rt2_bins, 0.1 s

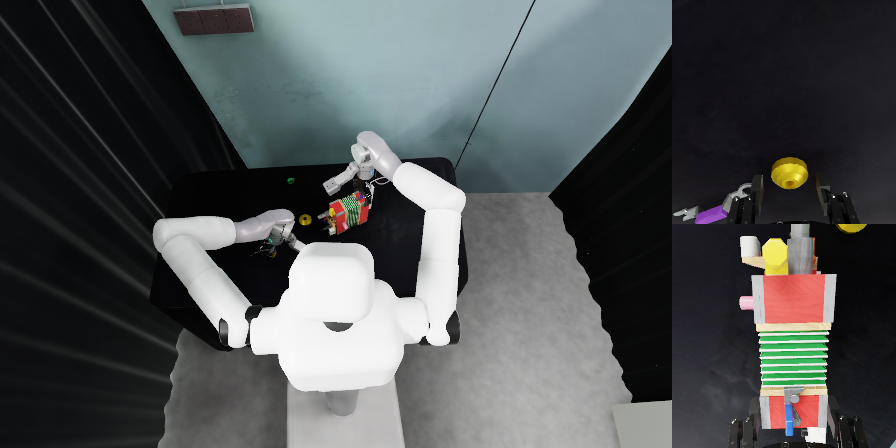R 536 -89 159, 0 0 -100, 88 48 0, 60. L 374 244 33, 9 25 -96, -94 33 0, 53. Camera -193 4 1278, 48 0 -88, 0 -100 0

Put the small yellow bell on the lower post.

0 128 128 128 128 128 128 186 128 128 127 128 128 128 66
